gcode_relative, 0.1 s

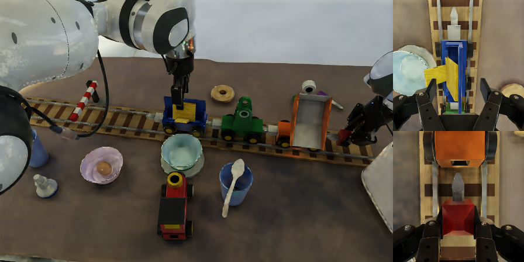R 545 -370 52, 2 30 -95, 100 -8 0, 33. L 595 114 129, -3 1 -100, 100 -8 -3, 72. Camera 9 2 705, 63 8 -77, 9 -100 -3

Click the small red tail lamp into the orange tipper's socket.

T1 G91 G1 X0.0 Y0.0 Z0.0 A0.0 B0.0 C0.0 S0.1
T2 G91 G1 X0.0 Y-0.1 Z1.6 A0.0 B0.0 C0.0 S71.8
